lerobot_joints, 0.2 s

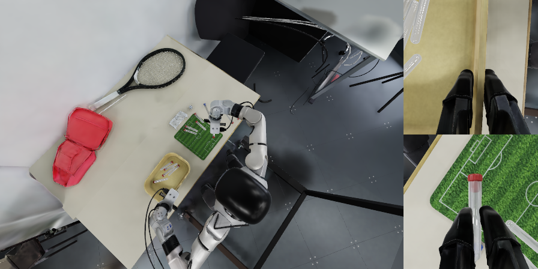R joints -75 -73 79 25 26 -33 82, 243 -197 59, -26 36 -90, 82 58 -1, 10. L joints -3 82 -5 -15 -23 7 -61, 210 190 50, 12 -54 -83, -99 -8 -9, 5. Camera 162 23 880, 15 -19 -97, -79 -61 0
{"right_j1.pos": -74.7, "right_j2.pos": -73.3, "right_j3.pos": 78.6, "right_j4.pos": 24.8, "right_j5.pos": 26.3, "right_j6.pos": -32.7, "right_j7.pos": 82.4, "right_grip.pos": 12, "left_j1.pos": -3.1, "left_j2.pos": 82.1, "left_j3.pos": -5.4, "left_j4.pos": -14.9, "left_j5.pos": -23.4, "left_j6.pos": 7.3, "left_j7.pos": -61.3, "left_grip.pos": 6}

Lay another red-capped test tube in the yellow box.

{"right_j1.pos": -78.8, "right_j2.pos": -70.2, "right_j3.pos": 78.2, "right_j4.pos": 22.5, "right_j5.pos": 29.5, "right_j6.pos": -21.5, "right_j7.pos": 81.4, "right_grip.pos": 0, "left_j1.pos": -3.1, "left_j2.pos": 82.1, "left_j3.pos": -5.4, "left_j4.pos": -14.9, "left_j5.pos": -23.4, "left_j6.pos": 7.3, "left_j7.pos": -61.3, "left_grip.pos": 0}
